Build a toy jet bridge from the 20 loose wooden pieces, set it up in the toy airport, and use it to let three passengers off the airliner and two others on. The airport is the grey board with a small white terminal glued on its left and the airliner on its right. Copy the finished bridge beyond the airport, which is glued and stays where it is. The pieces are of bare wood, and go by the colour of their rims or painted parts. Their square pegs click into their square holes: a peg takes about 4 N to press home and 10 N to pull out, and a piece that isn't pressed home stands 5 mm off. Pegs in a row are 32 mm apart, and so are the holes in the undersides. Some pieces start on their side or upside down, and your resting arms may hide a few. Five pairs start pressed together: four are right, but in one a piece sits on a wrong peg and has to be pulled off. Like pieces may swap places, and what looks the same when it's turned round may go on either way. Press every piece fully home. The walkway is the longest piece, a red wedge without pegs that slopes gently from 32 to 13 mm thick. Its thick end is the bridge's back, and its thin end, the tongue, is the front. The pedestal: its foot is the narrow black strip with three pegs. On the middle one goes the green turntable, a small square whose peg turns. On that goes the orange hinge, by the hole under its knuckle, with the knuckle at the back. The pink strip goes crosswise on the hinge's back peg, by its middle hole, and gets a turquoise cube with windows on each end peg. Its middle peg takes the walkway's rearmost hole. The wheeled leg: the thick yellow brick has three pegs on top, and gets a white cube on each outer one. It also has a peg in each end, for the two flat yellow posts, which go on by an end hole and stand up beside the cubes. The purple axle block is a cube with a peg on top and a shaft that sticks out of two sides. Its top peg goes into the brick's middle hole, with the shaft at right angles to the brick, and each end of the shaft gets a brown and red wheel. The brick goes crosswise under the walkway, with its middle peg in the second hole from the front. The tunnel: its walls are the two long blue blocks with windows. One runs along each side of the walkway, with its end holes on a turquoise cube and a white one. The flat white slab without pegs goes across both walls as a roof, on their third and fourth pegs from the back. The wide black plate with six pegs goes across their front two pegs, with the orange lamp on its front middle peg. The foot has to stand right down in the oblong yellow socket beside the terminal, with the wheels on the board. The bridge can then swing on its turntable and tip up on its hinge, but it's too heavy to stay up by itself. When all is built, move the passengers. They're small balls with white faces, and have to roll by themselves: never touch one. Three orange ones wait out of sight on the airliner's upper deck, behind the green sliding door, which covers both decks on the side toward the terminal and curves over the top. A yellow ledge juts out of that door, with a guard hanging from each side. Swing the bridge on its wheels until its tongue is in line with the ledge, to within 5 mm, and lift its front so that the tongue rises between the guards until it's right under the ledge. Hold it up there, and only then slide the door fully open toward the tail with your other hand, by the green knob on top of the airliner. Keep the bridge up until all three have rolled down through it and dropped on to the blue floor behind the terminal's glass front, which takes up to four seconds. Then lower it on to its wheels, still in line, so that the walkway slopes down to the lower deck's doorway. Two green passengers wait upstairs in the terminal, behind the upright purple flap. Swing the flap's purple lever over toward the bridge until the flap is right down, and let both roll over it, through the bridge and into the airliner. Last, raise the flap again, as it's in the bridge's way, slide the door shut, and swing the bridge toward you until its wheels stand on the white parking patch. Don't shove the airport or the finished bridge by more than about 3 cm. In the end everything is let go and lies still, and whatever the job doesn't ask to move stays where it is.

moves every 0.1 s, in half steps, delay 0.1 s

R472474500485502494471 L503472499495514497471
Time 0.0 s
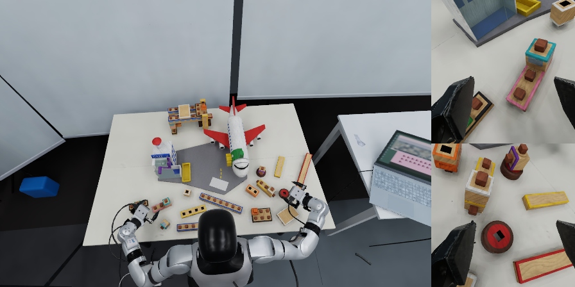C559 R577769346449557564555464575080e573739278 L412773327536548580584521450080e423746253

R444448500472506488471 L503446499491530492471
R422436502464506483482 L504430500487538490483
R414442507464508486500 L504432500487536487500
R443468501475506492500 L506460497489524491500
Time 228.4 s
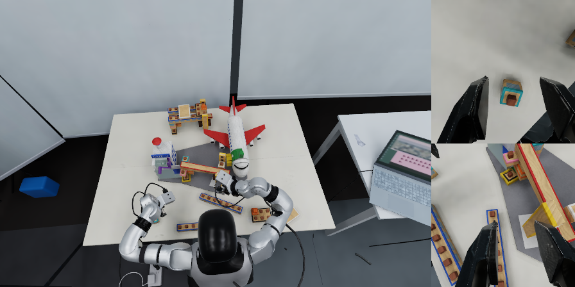C559 R491743343434566536546497589036e557723314 L425772320512599508555500416051e414721274

R497500498 L461490495519522460500
L460486488522520467500
L467482492525518473500
L472480493523514481500e501486487
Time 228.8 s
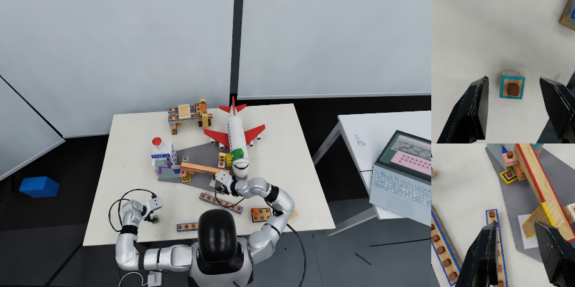C559 R491743343434566536546497589036e558722314 L418775315534594510545493411051e413720267

L477480496520512486500e500492493
L486486496512506491500
L492498498510504492500
L496502500509502493500
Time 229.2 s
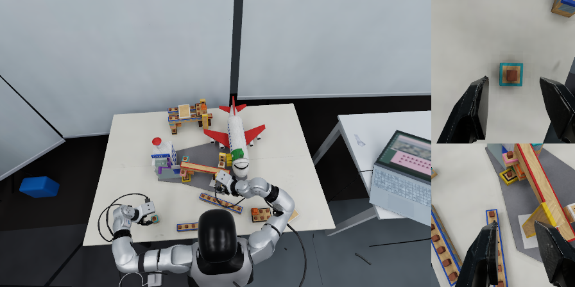C559 R491743343434566536546497589036e558722314 L414774313541590514539497408051e413719265

L493506500509502493500
L490506497505502496500
L490508494505502496500
L491508492505502496500
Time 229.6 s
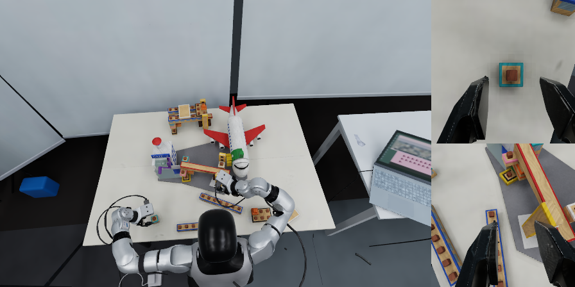C559 R491743343434566536546497589036e558722314 L414775312545588517537499407051e413722265

L493504496
L496500500
L496496502
L498496503
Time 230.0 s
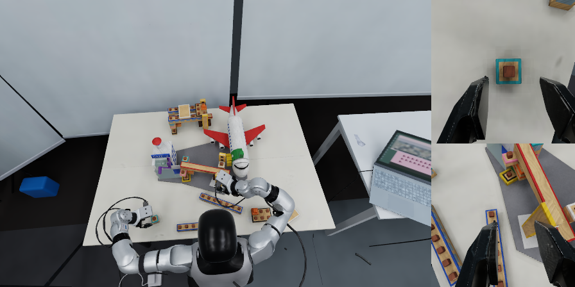C559 R491743343434566536546497589036e558722314 L413776311546587517535500406051e413724265

L498496503
L498496503
L498496503
L501496503
hold
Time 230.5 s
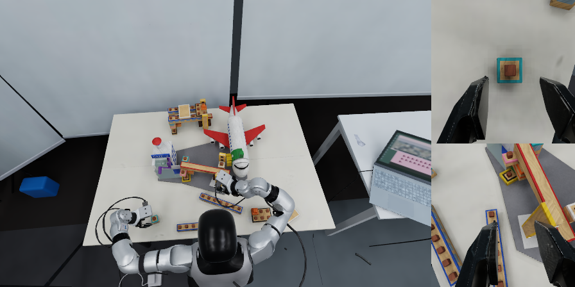C559 R491743343434566536546497589036e558722314 L412776311546587518536500407051e413724265

hold
hold
hold
L505520503
L509542508
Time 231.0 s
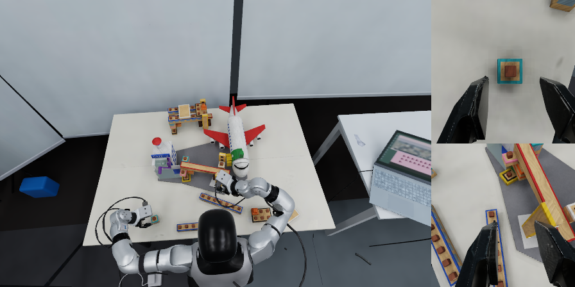C559 R491743343434566536546497589036e558722314 L413776312547587518536500407051e413724265

L512556507
L509560501
L505548496
L504536498
